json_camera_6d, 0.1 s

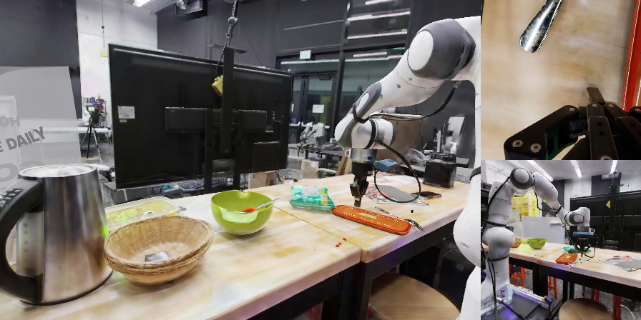R 450 167 974, -4 99 15, -71 8 -70, 0. Camera 331, 4 -98 -17
{"arm": {"position": [0.450, 0.167, 0.974], "rotation": [0.707, 0.136, -0.694, -0.706, 0.080, -0.703], "gripper": 0.000}}

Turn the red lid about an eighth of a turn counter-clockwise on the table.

{"arm": {"position": [0.432, 0.173, 0.960], "rotation": [0.719, 0.147, -0.680, -0.694, 0.096, -0.713], "gripper": 0.000}}
